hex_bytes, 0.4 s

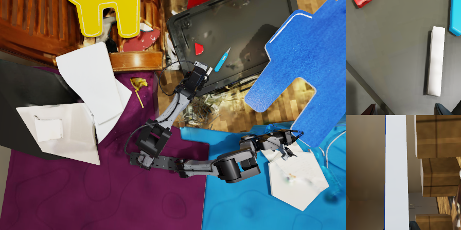R 548 810 -40, 98 -4 21, 3 100 5, 10. L 83 880 263, 27 78 57, 91 -1 -42, 37. Camera 951, -5 100 6, 100 5 0

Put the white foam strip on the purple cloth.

800800800800800800FFF8048D393C7BF8018669EA
